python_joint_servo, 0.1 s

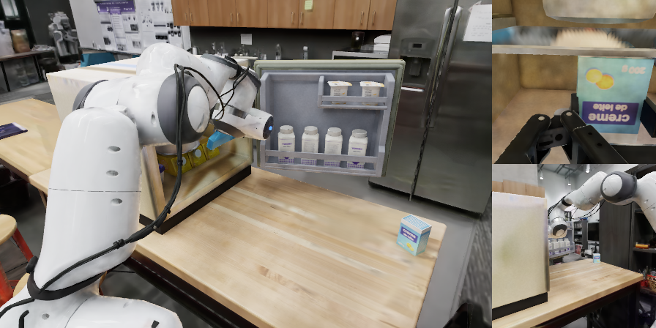R joints 18 28 -8 -91 107 104 -122, 708 371 328, 18 98 5, -98 18 0, 60. Camera -130 -322 622, 78 44 -44, 47 -88 -4
arm.servo_j([0.315, 0.494, -0.142, -1.582, 1.871, 1.822, -2.123])
arm.gripper.move(0.060)

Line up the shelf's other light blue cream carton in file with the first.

arm.servo_j([0.309, 0.497, -0.144, -1.576, 1.872, 1.791, -2.117])
arm.gripper.move(0.020)
